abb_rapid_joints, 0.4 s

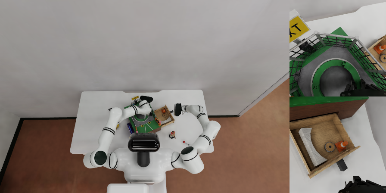R joints 40 81 -133 -50 -85 -38 90, 483 -277 86, 42 26 -87, 91 -5 42, 0. L joints -90 -110 147 43 102 64 -231, 410 -20 129, 21 -5 -98, -22 -98 0, 17. Camera -129 -25 1441, 48 2 -88, -1 -100 -2
T_ROB_R: MoveAbsJ [39.9,80.7,-132.9,-50.2,-85.3,-38.3,89.8], vmax, fine, tool0;
T_ROB_R: g_MoveTo 0.0;
T_ROB_L: MoveAbsJ [-89.6,-110.4,147.3,42.5,102.5,64.3,-231.1], vmax, fine, tool0;
T_ROB_L: g_MoveTo 16.5;

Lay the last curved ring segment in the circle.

T_ROB_L: MoveAbsJ [-89.0,-110.7,147.7,42.6,102.8,63.7,-230.7], vmax, fine, tool0;
T_ROB_L: g_MoveTo 14.0;
